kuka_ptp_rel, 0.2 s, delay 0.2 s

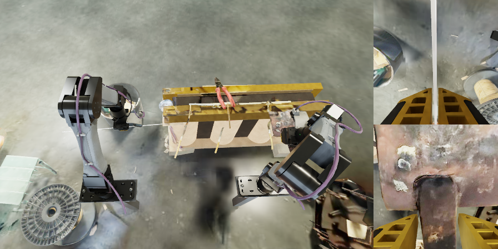R joints -45 70 37 -44 -12 -44, 177 -430 63, 30 0 -96, -1 -100 0, 41. L joints -2 124 59 -25 -4 84, 323 296 -88, 0 6 -100, -100 -6 0, 2. Camera -153 14 854, 45 -2 -89, -3 -100 1

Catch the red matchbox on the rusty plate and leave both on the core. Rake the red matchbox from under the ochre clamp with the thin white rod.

R: GRIP(0.0)
L: PTP_REL {A1 -0.06, A2 0.10, A3 -0.10, A4 0.21, A5 0.00, A6 -0.06}
L: GRIP(0.0)
